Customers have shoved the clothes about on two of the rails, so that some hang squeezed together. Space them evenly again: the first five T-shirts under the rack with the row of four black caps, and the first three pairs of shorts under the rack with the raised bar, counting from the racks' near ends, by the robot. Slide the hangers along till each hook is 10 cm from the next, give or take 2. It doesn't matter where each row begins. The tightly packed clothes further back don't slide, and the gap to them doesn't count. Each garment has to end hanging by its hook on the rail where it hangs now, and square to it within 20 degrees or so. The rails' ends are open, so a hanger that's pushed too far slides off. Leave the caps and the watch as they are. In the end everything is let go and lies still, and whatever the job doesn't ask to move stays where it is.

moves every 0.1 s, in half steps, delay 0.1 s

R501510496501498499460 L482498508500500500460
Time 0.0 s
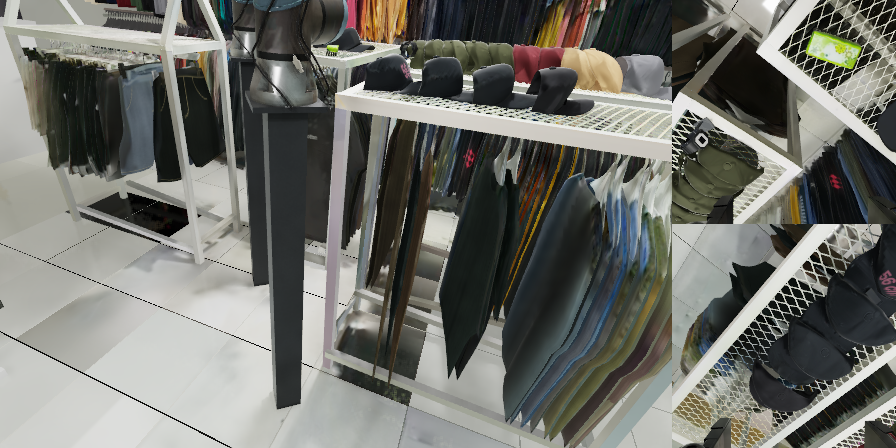C531 R566446474546588513469502595088 L507450668546588513472500596087

R503522491503496497460 L462496514499500501460
R508544483507490493460 L419490531499498504460
R512562476510488490490 L381488545497498506490
R517588464514482485460 L341482560499498507460
R520608455518478481460 L312476571497498509460
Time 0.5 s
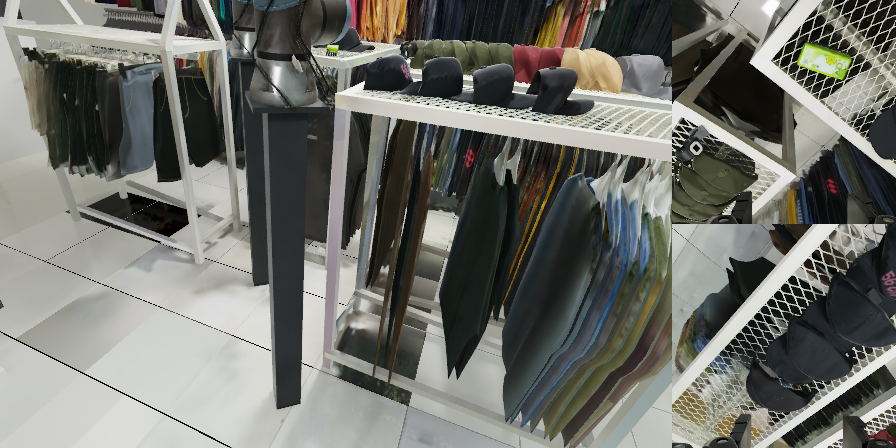C531 R567451472548586517466500594057 L499449672544589513471500596059

R521624448520474478471 L292474577497498509468
R522634444522472477473 L279472579497498509473
R523640443523470475478 L275472580496498507476
R525644441523470475490 L272470580496496507486
R526646440523470475500 L272470580496496507500
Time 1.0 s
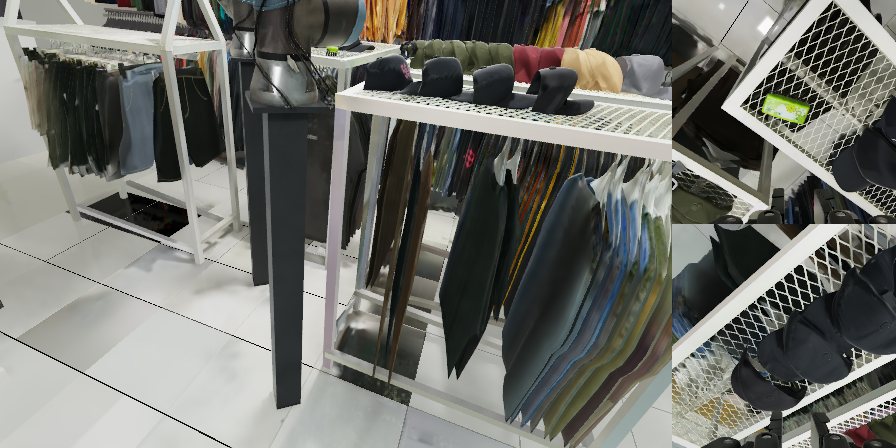C531 R570469465553579532453495588022 L468445684540591513470500596022

R525646438523470475500 L272472580496496507500
R523648440525470474500 L272472580497496509500
R523648440525470474500 L272472580497498509500
R522648441525470474500 L269474575496496507500
R522648441525470474500 L265476568497496506500
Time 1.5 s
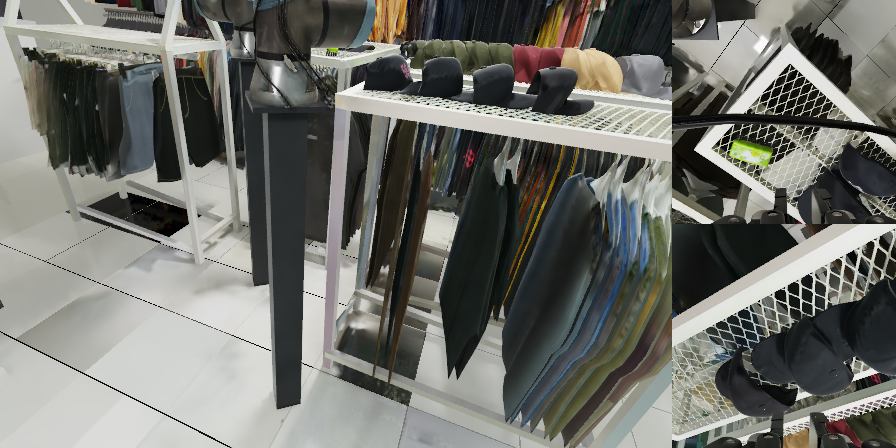C531 R574491456555567550439491579021 L434441697535593512469500595020

R522646441523470475500 L261482548499492501500
R522648441523470475500 L258488529503490497500
R523648440523470475500 L259500497505486491500
R523648440523470475500 L261508469508484486500
R523648437523470475500 L271518435511480480500
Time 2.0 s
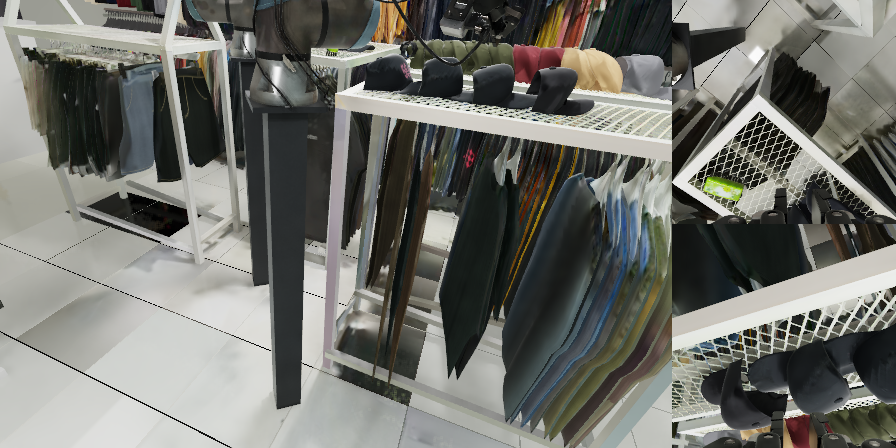C531 R578514447553552567426491566021 L398439704534593513465499594020

R522648438523470475500 L279526409513478477500
R522650438523470475500 L293534384516474471500
R522650441525470474500 L304542367519472468500
R522650441525472476500 L314556360520470467500
R522648441525472476500 L319566357520470467500
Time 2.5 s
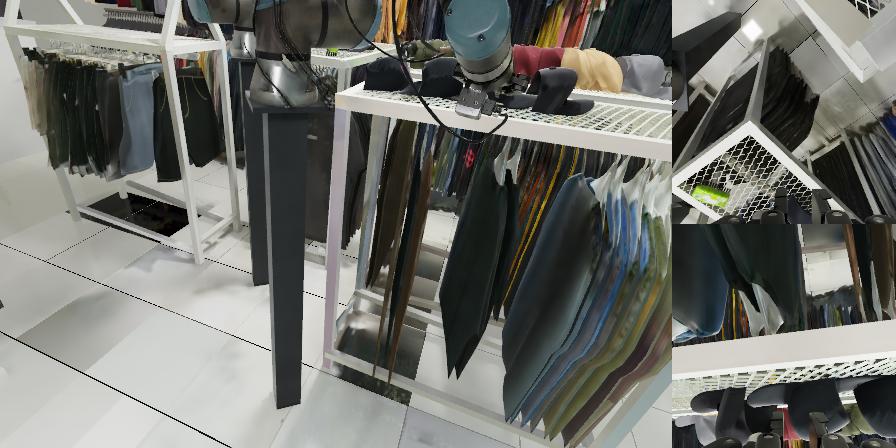C531 R581535437547537580415494552021 L365443690543587523454499589020

R519634447522474479500 L322584362521468468500
R517622453519476479500 L324600369523466469500
R513600463515480484500 L329618382523466472500
R512580470512484487500 L333634391523464475500
R508554480508490491500 L339652405522464477500
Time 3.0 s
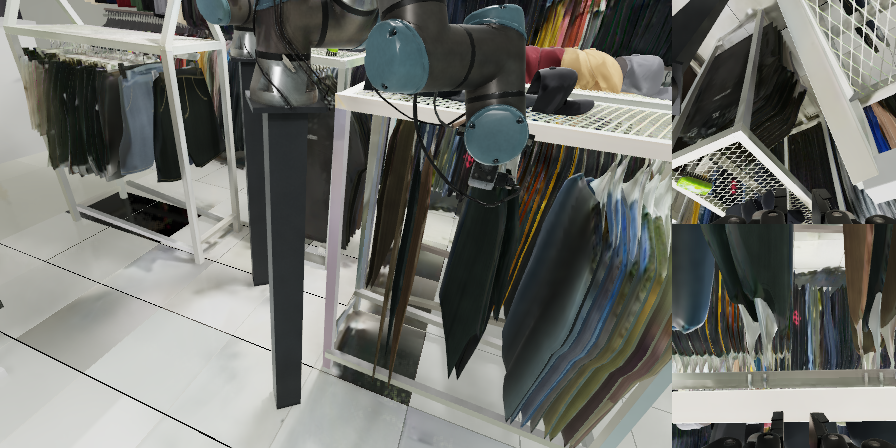C531 R584554430539523589409498540021 L338456671551576540440499580020

R504534487505494494500 L343666417522464479500
R503518494 L347678429521464481500
R500510497 L353686437522464482500
R501504499 L356692443521464484500
L359694448521464484500
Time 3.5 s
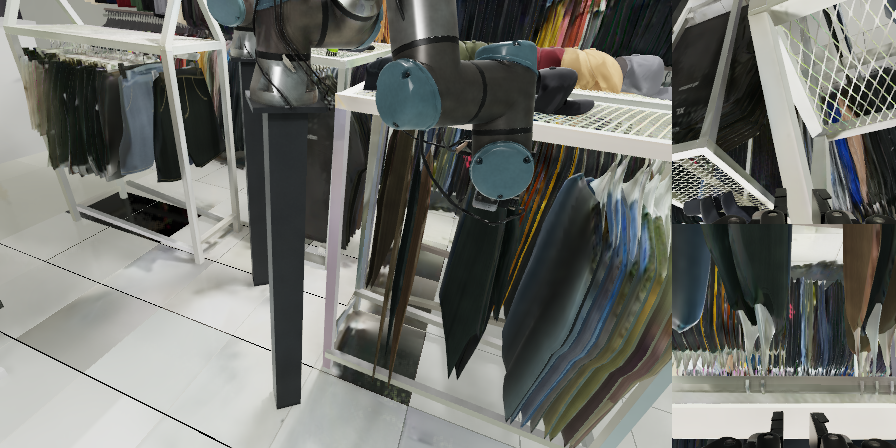C531 R585560428537519591407500537021 L315481659550565558426498567020

L361698453521466484500
L364700455522466482500
L367702461525470482500
L369704465526472481500
L372706471529476481500
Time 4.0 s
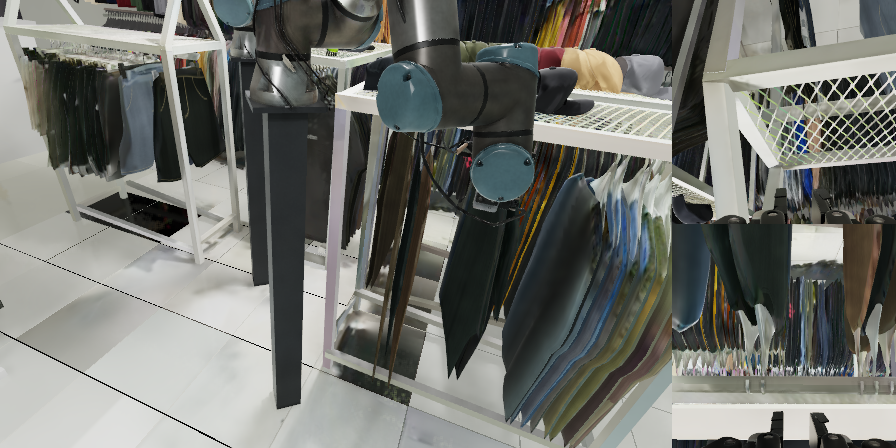C531 R585560427536519591407500537021 L294510652544553573415498553020

L375708476532478480500
L378712482533482482500
L382714486535484480500
L391708491536488482500
L399700494536492482500
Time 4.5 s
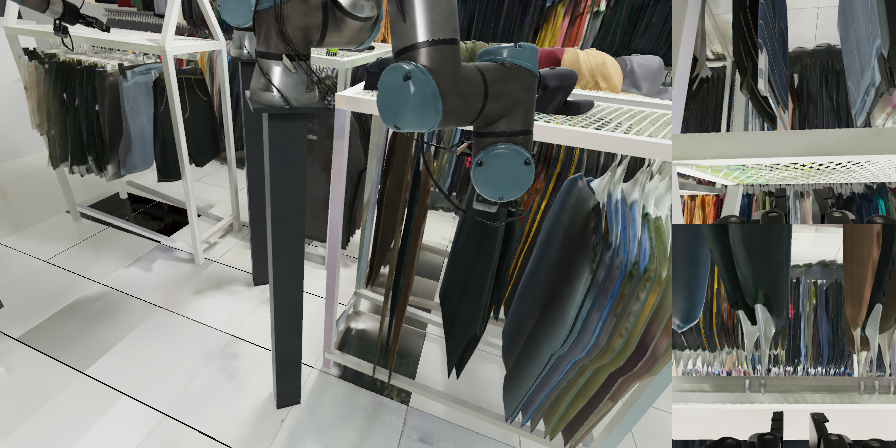C531 R585560427536519591407500537021 L275541649540536584410499543020

L419668499531494485500
L436638501526496486500
L459594500517498491500
L476558499511498494500
L487532499506498497500
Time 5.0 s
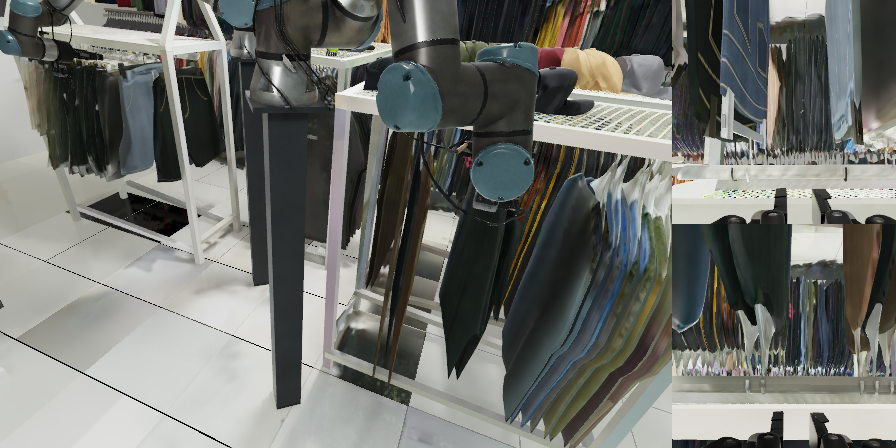C531 R585560428536519591407500537021 L263564648540520590409500541020

L494516500
L497508500
L500504500
L500504500
hold
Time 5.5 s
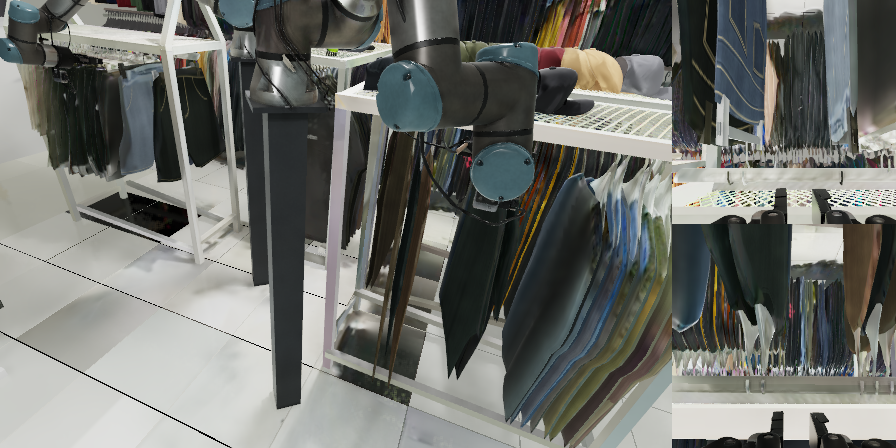C531 R585560427536519591407500537021 L262567648539518590408500540020

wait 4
R513512509499498501500 L512500505501502499500
R526522519496498502500 L524500512
R555548540492494503500 L552504524506502497500
R579570559487492505500 L575504537508502497500
R603588577483492506500 L601506550511502497500
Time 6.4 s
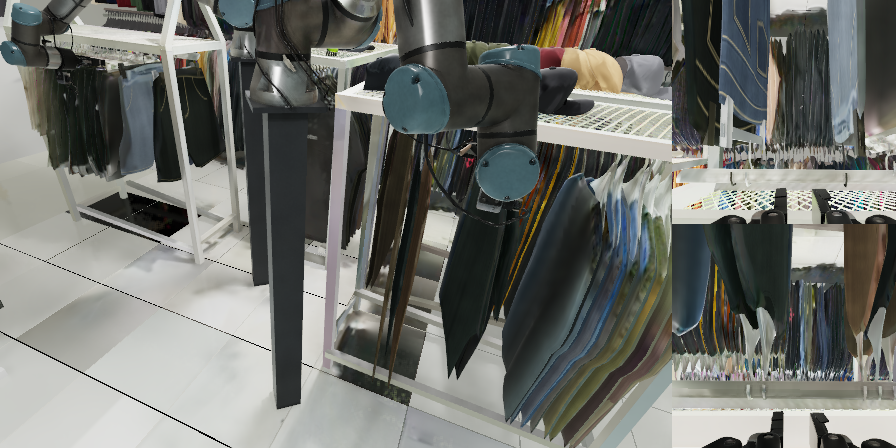C531 R588562430535521591407500536021 L265568650540516590408501540020

R621600590482490508500 L624508561514502494500
R631598608482492508500 L627508563514502494500
R637594622482492508500 L627508563514502494500
R634578632483494506500 L607506553513502495500
R630562637485496505500 L586504542510502498500
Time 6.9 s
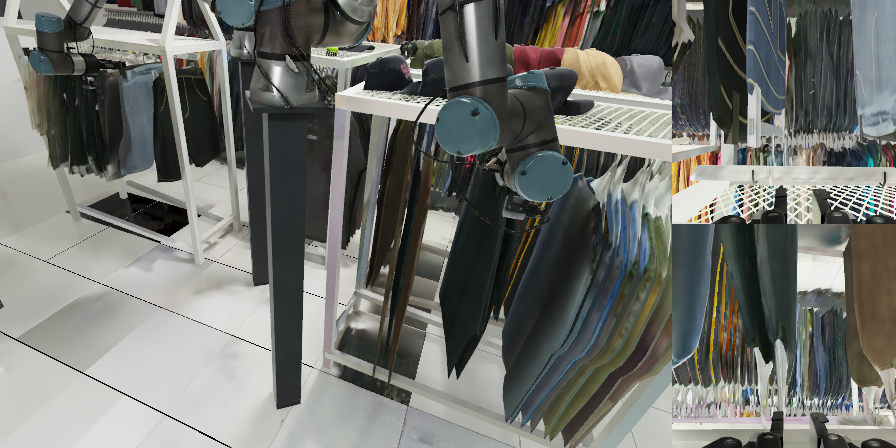C531 R606576443530531590405500532021 L282570658541509591409501541020

R608544622489498503500 L558502529507502498500
R586530604492498503500 L535498519
R558518573 L517498511
R534512545 L509496505
R519508526 L503496503
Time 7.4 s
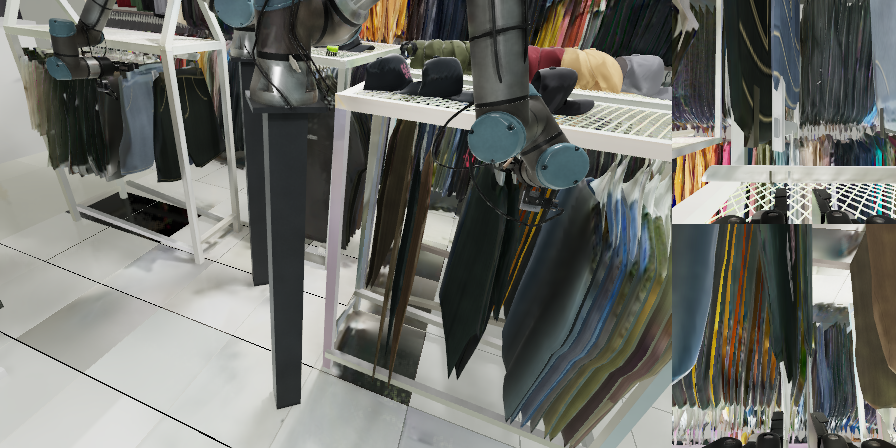C531 R621583460528537589405500530021 L291571662542505591409500542020

R509504514 L501496501
R504504507 L500496503
R502502504
hold
hold
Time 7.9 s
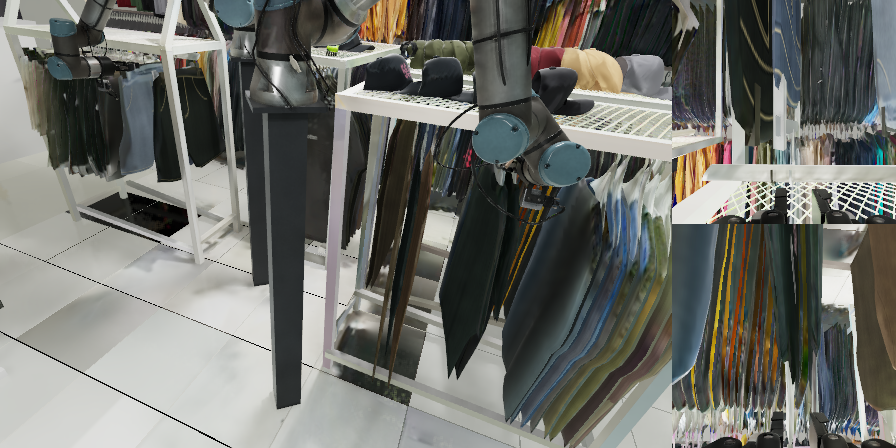C531 R623583462528537588405500530021 L291570662542505591409500542020

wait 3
R504508504499496499500 L507518498499498501500
R510516510499492499500 L513536498499496501500
R518530522497488500500 L524570501496494502500
R522542532497484500500 L535602503496490502500
R523550540496486502500 L545614522493490502500
R520556546496490502500 L550616541493492502500
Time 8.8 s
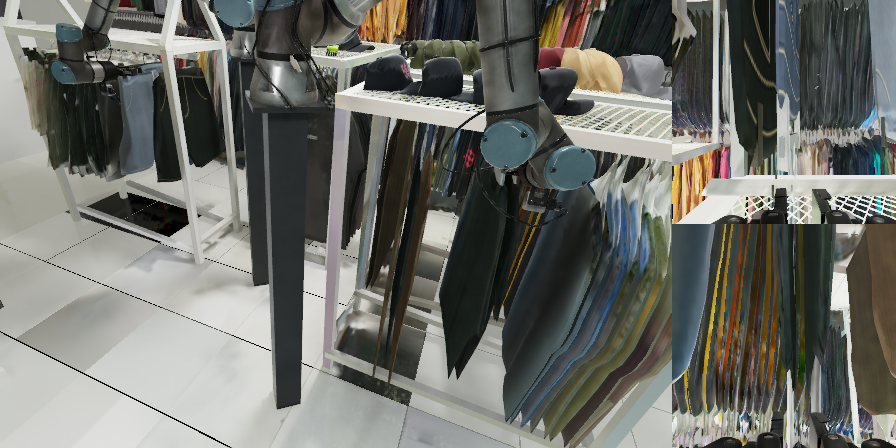C531 R625586464524538589403500526021 L293577663540507591408500540020

R517558549496494502500 L548596563494494500500
R515560552 L545578580496496502500
R512554546 L540558581
R510546542 L534544578
R507532528 L525530556
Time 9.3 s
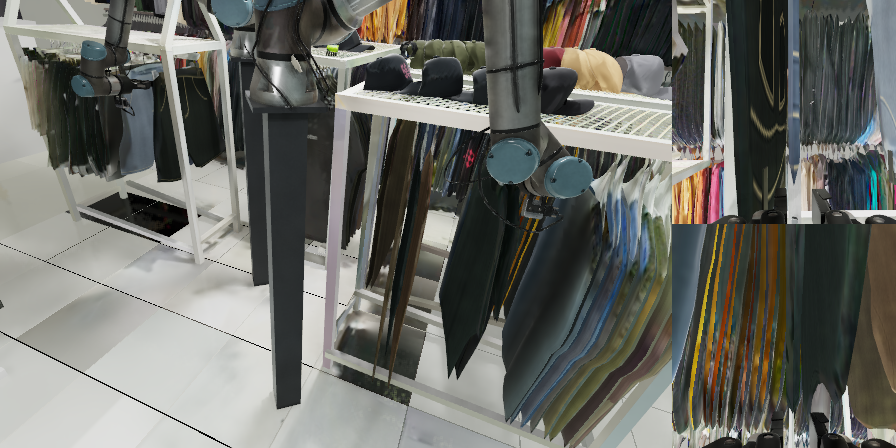C531 R627595472521540589403500523021 L299590672537510592407500537020

R505520518 L517520538
R502512510 L511512521
R502506504 L507508510
L504506504
L504506501
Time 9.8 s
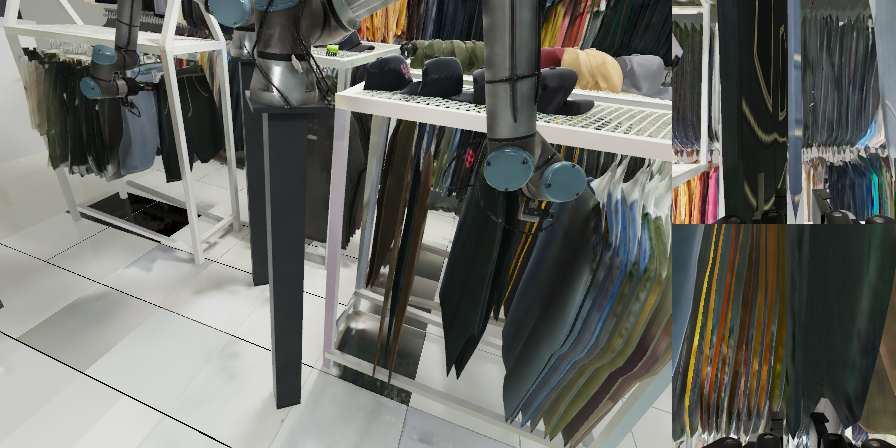C531 R628598474521540589403500523021 L302593678537510593407499537020

L503504500
hold
hold
hold
hold
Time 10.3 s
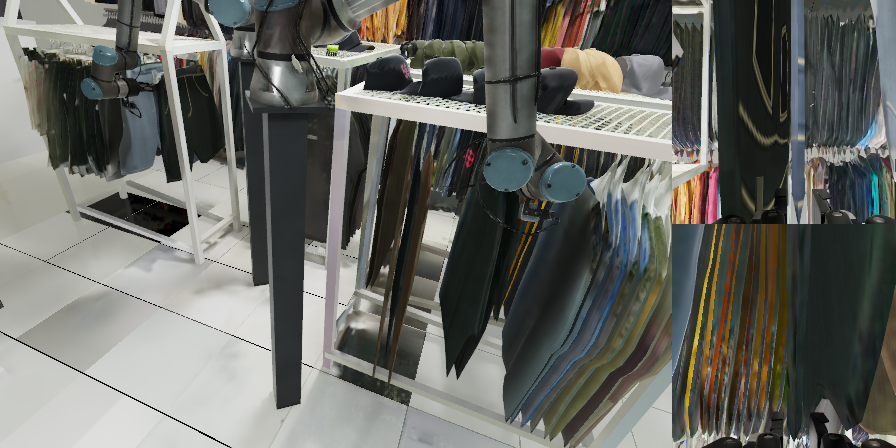C531 R628598474521540589403500523021 L302593678537510593407500537020

hold
hold
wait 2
R500498500497500500480 L497500500499500501480
R500498500497500500480 L497498500499500501480
R510494495497500500480 L490494505499500501480
